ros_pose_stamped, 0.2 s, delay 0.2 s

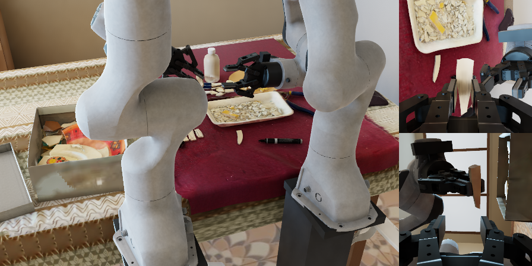R 324 -84 214, -1 99 11, -5 11 -99, 40. L 357 5 213, -6 -78 -63, -10 -62 78, 16. Camera -778 377 807, 79 -27 -55, -32 -95 0
right_pose: {position: {x: 0.3236, y: -0.0839, z: 0.2144}, orientation: {x: -0.666, y: 0.014, z: 0.024, w: 0.745}}
right_gripper: {position: 0.0403}
left_pose: {position: {x: 0.3567, y: 0.0045, z: 0.2129}, orientation: {x: 0.900, y: -0.061, z: -0.006, w: 0.432}}
left_gripper: {position: 0.0163}

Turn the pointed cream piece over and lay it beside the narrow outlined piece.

right_pose: {position: {x: 0.3369, y: -0.0701, z: 0.2162}, orientation: {x: -0.643, y: 0.000, z: 0.000, w: 0.766}}
left_pose: {position: {x: 0.3633, y: -0.0033, z: 0.2270}, orientation: {x: 0.834, y: -0.039, z: 0.000, w: 0.550}}
left_gripper: {position: 0.0002}
